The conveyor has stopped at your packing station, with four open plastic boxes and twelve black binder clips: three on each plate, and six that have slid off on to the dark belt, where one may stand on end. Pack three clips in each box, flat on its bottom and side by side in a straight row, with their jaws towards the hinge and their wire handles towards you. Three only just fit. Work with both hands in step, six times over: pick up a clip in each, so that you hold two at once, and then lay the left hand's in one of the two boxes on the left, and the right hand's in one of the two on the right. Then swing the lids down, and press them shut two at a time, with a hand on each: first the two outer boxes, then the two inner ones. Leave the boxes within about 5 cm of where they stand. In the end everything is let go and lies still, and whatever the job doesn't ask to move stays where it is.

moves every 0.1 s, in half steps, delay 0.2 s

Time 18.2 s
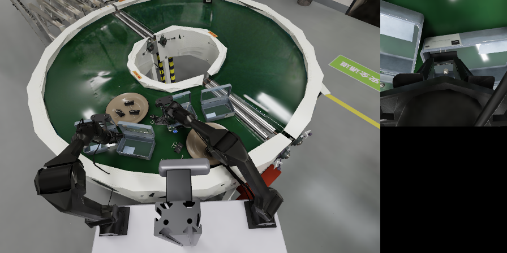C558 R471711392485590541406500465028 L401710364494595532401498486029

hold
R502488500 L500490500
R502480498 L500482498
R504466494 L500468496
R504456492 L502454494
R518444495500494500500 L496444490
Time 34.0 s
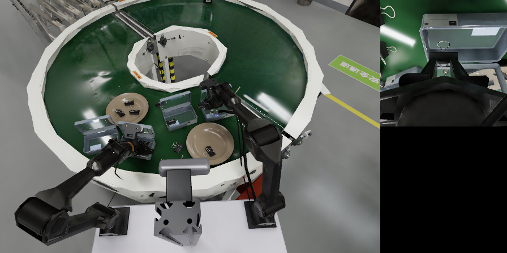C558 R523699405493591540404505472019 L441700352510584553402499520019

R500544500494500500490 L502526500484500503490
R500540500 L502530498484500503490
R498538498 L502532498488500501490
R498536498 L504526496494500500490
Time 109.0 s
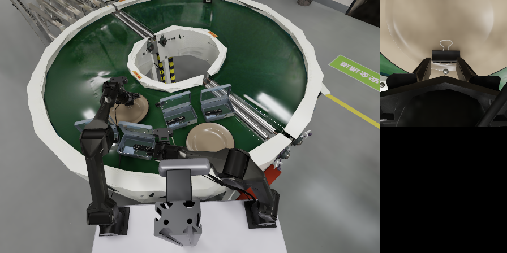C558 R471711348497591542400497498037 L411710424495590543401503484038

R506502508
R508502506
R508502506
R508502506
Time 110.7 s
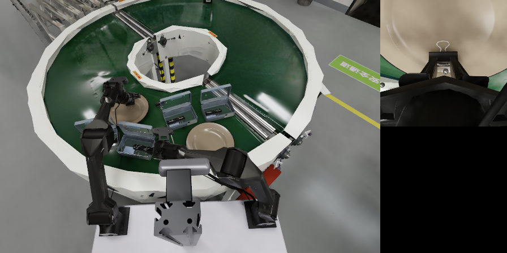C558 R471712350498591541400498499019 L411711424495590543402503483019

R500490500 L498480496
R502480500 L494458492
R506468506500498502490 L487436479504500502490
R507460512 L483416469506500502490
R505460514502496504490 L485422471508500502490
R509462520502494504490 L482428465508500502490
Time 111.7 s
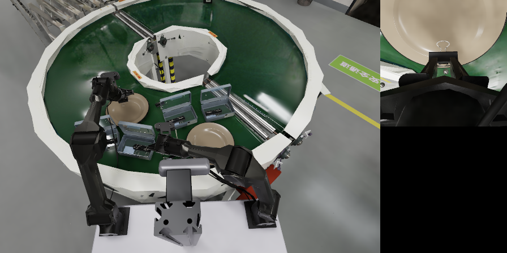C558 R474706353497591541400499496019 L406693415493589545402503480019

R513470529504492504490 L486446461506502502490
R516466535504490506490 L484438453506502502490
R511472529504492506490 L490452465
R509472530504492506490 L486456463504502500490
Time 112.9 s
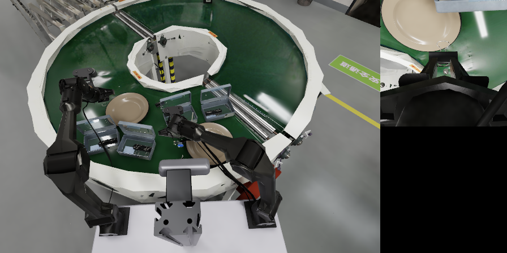C558 R483697367494591540401499487019 L396668393490585552402502479019

R500470540506490508490 L485510443496502498490
R504470548506490508490 L483514431
R500474538504492508490 L486514453
R498480540504492508490 L490516454496502498490
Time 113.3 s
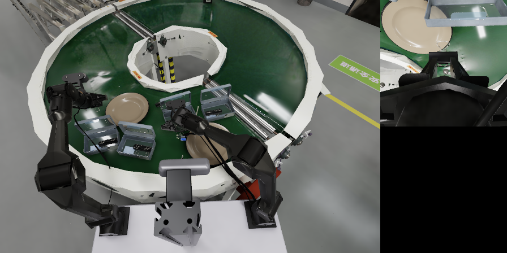C558 R485694373492591541401499483019 L393665382490585552403502477019

R498484544504490506490 L488522445492500498490
R502486550506490506490 L487524433492500498490
R498486540506492506490 L492524452492502496490
R498486540506492506490 L492534454490502496490
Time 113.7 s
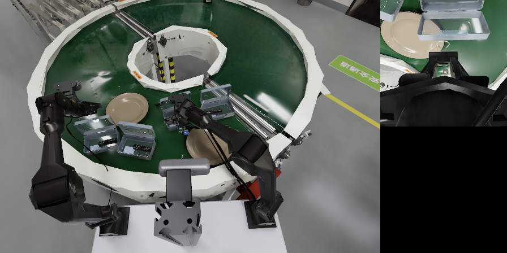C558 R488692379489591541402498479019 L390664371488585551403501476019

R496486546506490508490 L490548450488502493490
R500486554506488508490 L487558437486502493490
R496486542506492508490 L492548460488502493490
R498486540504492506490 L489564481488502493490
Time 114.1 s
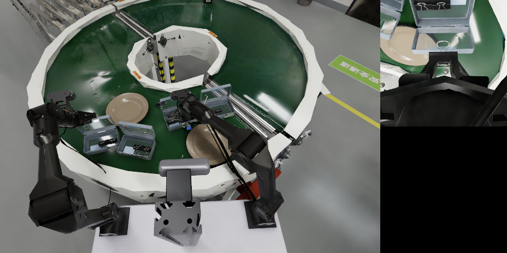C558 R490693385489591541403499475019 L387666360487587548403500475019

R500484542504490506490 L484584497488502493490
R506484546504488506490 L478602501486502491490
R502484536504492506490 L482582507490502494490
R499490532504494506490 L483586519492502494490
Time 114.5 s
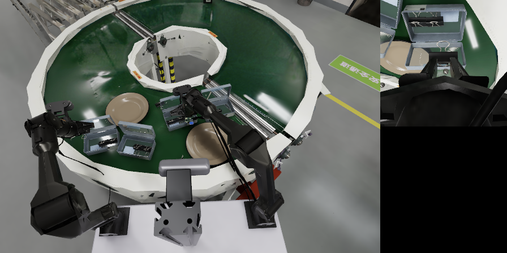C558 R493693393488591539404500470019 L384674353487589544403499474019

R495496530504494506490 L483590527492500492490
R493500530504492506490 L483594531492500492490
R493498528504494508490 L487586527492500492490
R489496524506496508490 L491576524494500494490
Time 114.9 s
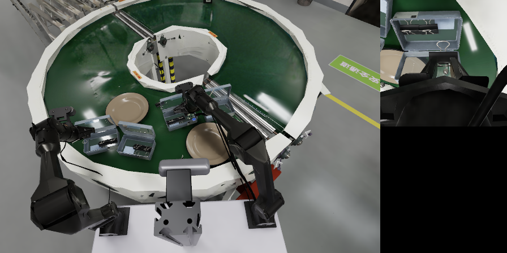C558 R496695396488592538405501468019 L381682354487590542403498474019

R485494519506498510490 L493568522496500494490
R483490517508498510490 L495562520496500494490
R481488517508498510490 L497556516496502494490
R481486519510498510490 L499552514496500494490
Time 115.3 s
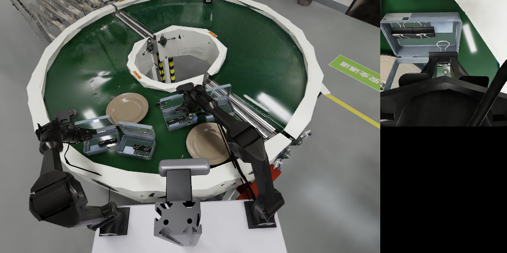C558 R497698398489593536406502467019 L378690357487590541404498474019

R481486519508498510490 L501550512494500494490
R481484519509498512490 L501548512494500492490
R483484519510498510490 L499548512494500492490
R483482517510498510490 L502546510494500494490
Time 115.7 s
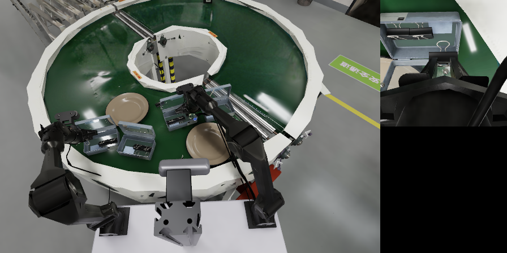C558 R497700399490593536406503466019 L377693358487590542404498474019

R483482513508498510490 L504540508496500494490
R483482513508498510490 L504536506496500494490
R483480513508498510490 L504534504494500494490
R481480513508498510490 L506532504494500494490
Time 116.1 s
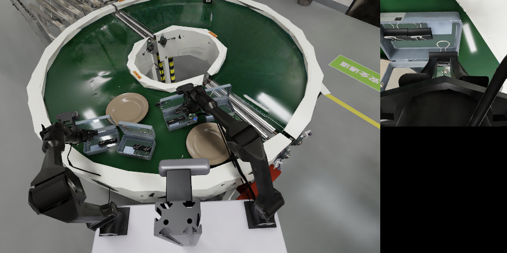C558 R497700399489593536406503466019 L377695359487590542404498474019

R481480511507498512490 L506532504494500492490
R484480509508500510490 L504526504496500494490
R490484508506500508490 L504516502
R496486502 L504506502
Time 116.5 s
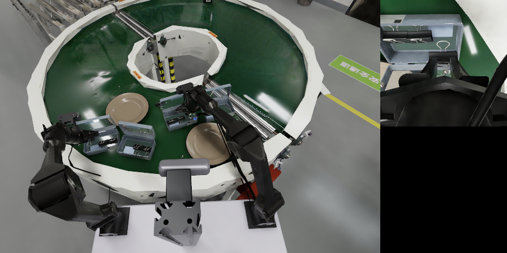C558 R496700400487592538406501465019 L377698359488591540404499473019

R498490500 L502502500
R500496498
hold
hold
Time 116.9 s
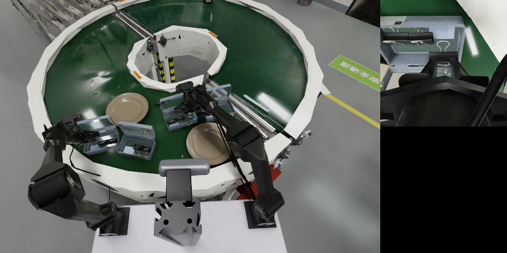C558 R495698401485591539406499465019 L377699359489591540404500473019

hold
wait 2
R498512504498498500490 L498512498496500502490
R496524508498496502490 L498524494494500504490
R502530508 L494532494496498504490
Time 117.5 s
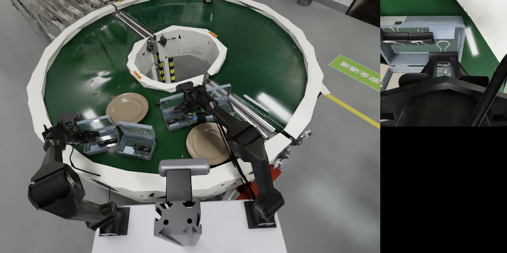C558 R495698401484591539406499465019 L377699359489591540404500473019

R506538508 L490532496
R510540506 L488528497
R508538504 L484524497
R504536504 L488524499
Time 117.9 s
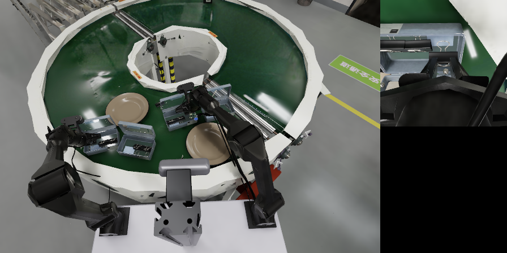C558 R495701402483590539407498464019 L377704358488592538404499473019

R500534502 L494522500
R500528502 L498514500
R500526500 L498512500
R500526500 L498512502
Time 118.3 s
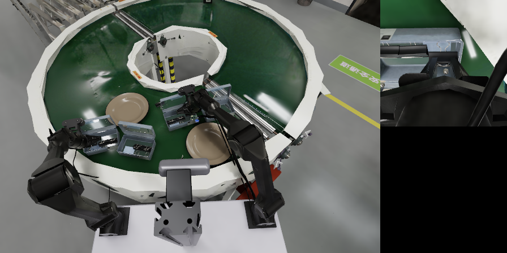C558 R496705403483590539407498464019 L376708358488592538404498473019

R500524500 L498512502
R500524500 L498510500
R500524500 L498510500
R500524500 L498510500
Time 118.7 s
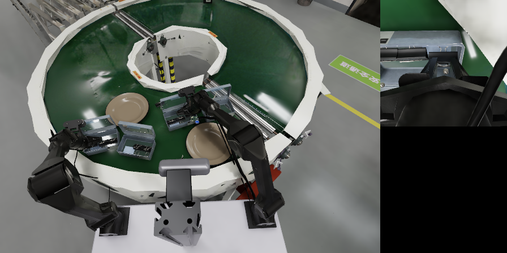C558 R496707403482590539407497464019 L376710358488592538404498473019

R500524500 L498510500
R500520500 L498506500
R500516502
R502514500
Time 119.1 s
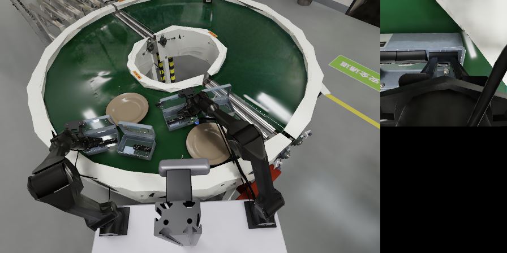C558 R496709402482590539407497464019 L376712358488592538404498473019

R502512500
R502512500
R500510500
R500510500
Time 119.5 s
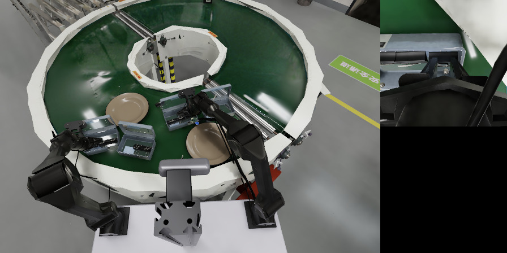C558 R496709402482590539407497464019 L376712358488592538404498473019

R500508500
hold
hold
hold
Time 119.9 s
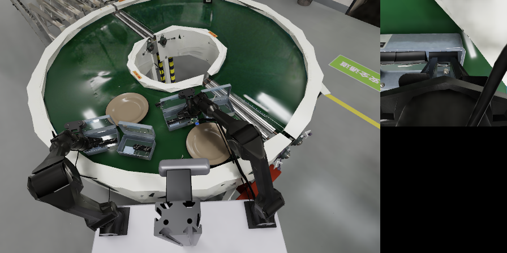C558 R496711402483591538407498464019 L376712358488592538404498473019

hold
R500498502500500500514 L500498500500500500514
R500498502500500500510 L500500500500500500510
R500498500500500500507 L500500500500500500507
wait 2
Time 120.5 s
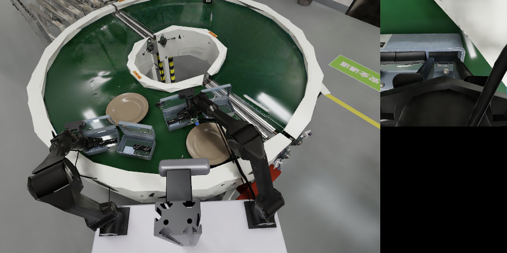C558 R496711402483591538407498464028 L375712358488592538404498473028

hold
R502490500 L502490498
R502482498 L502482496
R504468494 L504468494
R506458490 L504456494
R507446484500494500500 L510440494500498498500
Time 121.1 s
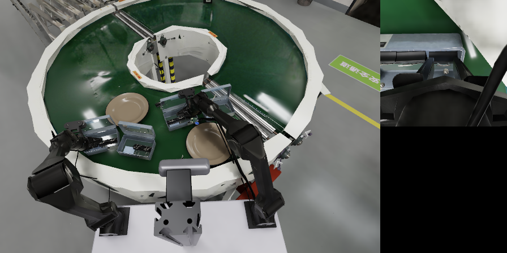C558 R496710403483591538407498464028 L376711358488592538404498473028

R505438478500490498500 L516430495498494494500
R503448472500482498500 L530424497499488486500
R501462468500476498500 L542422500499482480500
R499476470500476498500 L542436500499484480500
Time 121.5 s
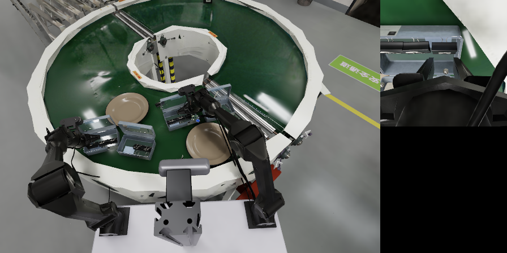C558 R497702401483591538408499461028 L377702357489592538404500471028

R502490466500474496500 L550440502499480478500
R502496464500472496500 L558438505499478474500
R500496466500474498500 L558442507499478474500
R496494466502472498500 L563440513501476472500
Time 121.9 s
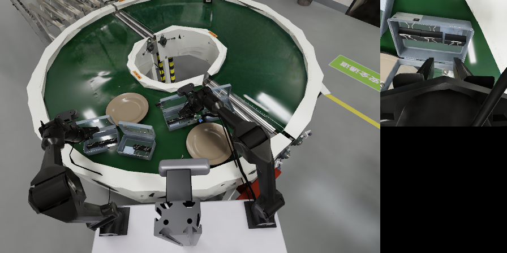C558 R497698397479591537414502448028 L383692358494593537408509462028

R496494462502468498500 L567442517501474472500
R496496466502472498500 L559452517501478474500
R496496462502470498500 L561454523503476474500
R496496458502468498500 L567454531503472472500
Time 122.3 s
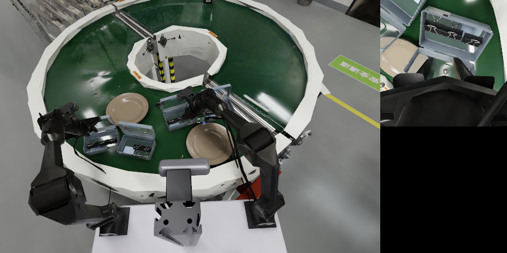C558 R498696392475591534426505433028 L392682361501593538417522449028

R494500464502474500500 L557464527503476476500
R494500460502472500500 L556470535501476474500
R494502454502468498500 L560474543501474472500
R492502460500472498500 L552480538501478476500
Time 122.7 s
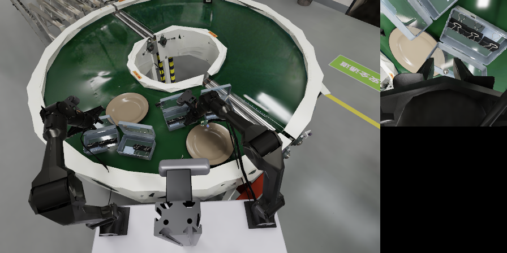C558 R499695387472590533436508424028 L399675365506591541426531441028

R490504455502470498506 L554484543499476472506
R490506448502468500506 L560484551499474470506
R492510456500474500500 L550488542499478476500
R490510452500472500500 L554492547497476474500
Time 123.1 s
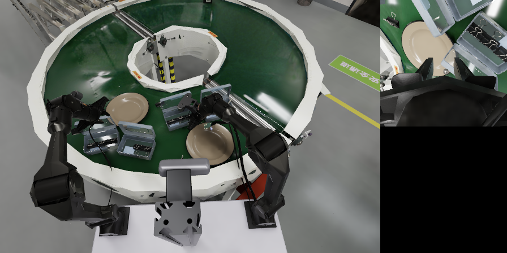C558 R499693382469590531449512415032 L407672372511590543439540432032

R490510448500468500500 L555492557497474472500
R488512453500474500500 L546492546497480476500
R488514449500472500500 L550496550497478474500
R490516446500470500500 L555498557495476472500
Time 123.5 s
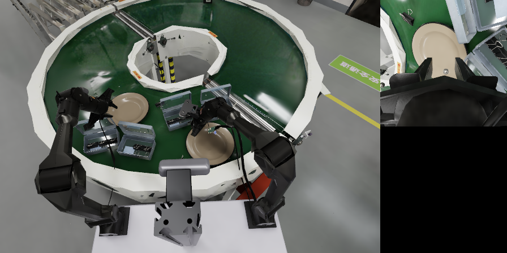C558 R500693376466590528464515408033 L414672380516589543454546424034

R490516452500474500500 L548496548497480476500
R490518450500472498505 L550500550495478474505
R491518444500470498505 L553500556495476470505
R490520452498474500500 L548496548497480474500
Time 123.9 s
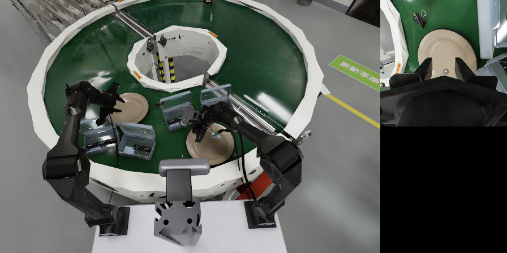C558 R500692369463589526479519404034 L421673388521588543469547418035

R490522448498472500500 L552500550495478472500
R489522441500470500500 L556502555493476470500
R490522450498476500500 L548496544495480476500
R488524445498472500500 L550502544493480472500
